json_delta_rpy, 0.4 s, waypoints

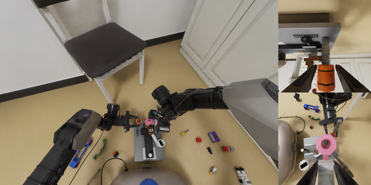R 366 -50 292, -3 21 -98, 100 -8 -5, 30. L 408 46 156, 5 -92 -39, 100 6 0, 43. Camera 230 40 823, 51 0 -86, -1 -100 0

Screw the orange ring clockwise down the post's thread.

{"right": {"position": {"x": 0.0, "y": -0.2, "z": -0.1}, "grip": 0.14}, "left": {"position": {"x": -2.4, "y": -2.8, "z": 6.2}, "rotation": {"roll": -0.4, "pitch": -0.7, "yaw": 15.1}}}
